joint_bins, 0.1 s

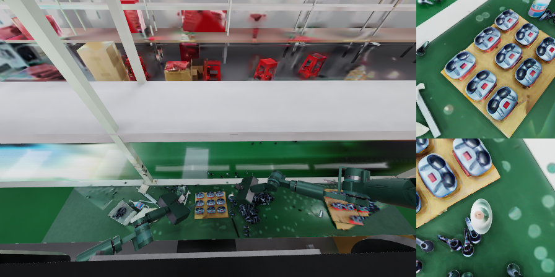R joints -73 65 32 -68 40 30 -11, 379 -183 140, 24 43 -87, 87 -49 0, 80. L joints 92 92 -49 -71 15 23 -23, 314 96 204, 47 -57 -67, -72 -69 9, 80. Torso joints 213. Base. Camera 60 0 1050, 64 -2 -76, -2 -100 1

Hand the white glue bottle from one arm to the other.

128 128 128 128 128 128 128 255 123 123 141 136 108 109 145 255 128 128 128 128
